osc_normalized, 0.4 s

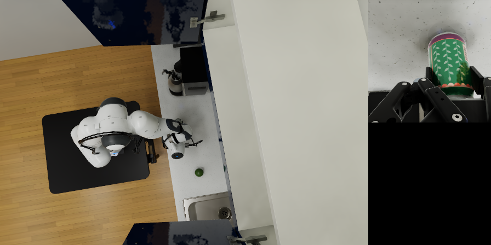R 469 74 60, 9 60 -79, -99 14 0, 55. Camera 492 -24 1394, 1 7 -100, 99 -16 0

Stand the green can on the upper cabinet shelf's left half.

[-0.022, -0.097, 0.647, 0.007, -0.005, -0.046, 0.65]
